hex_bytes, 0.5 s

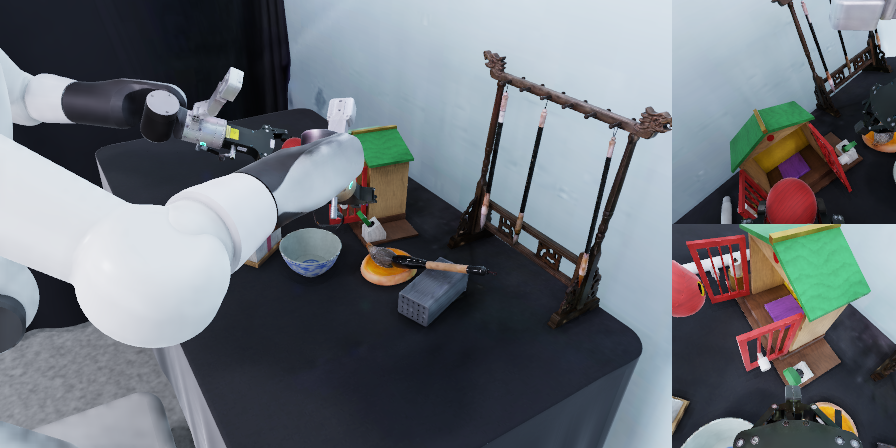R 37 509 871, 24 66 72, 97 -13 -20, 0. L -91 468 994, 92 36 18, 1 42 -91, 56. Camera 621, 0 54 84, 100 0 0

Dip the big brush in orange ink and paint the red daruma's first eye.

87276983283089C9B6FFF75884992188D59042B564
